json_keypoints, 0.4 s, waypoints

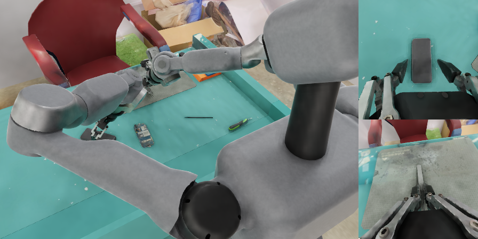R 756 -11 20, 64 1 -77, 2 -100 0, 12. L 590 259 39, 39 32 -86, 63 -78 0, 71. Camera -210 388 877, 61 -35 -71, -50 -87 0
{"right": {"points": [679.5, -12.0, 112.5, 756.1, 5.2, 20.3, 756.6, -27.1, 20.4]}, "left": {"points": [542.9, 220.5, 142.8, 618.3, 223.3, 39.0, 561.2, 294.0, 39.3]}}

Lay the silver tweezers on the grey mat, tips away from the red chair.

{"right": {"points": [679.2, -9.2, 104.3, 756.3, 14.8, 12.3, 756.2, -33.6, 12.3]}, "left": {"points": [543.0, 220.0, 142.8, 618.0, 223.2, 39.0, 561.4, 293.2, 39.3]}}
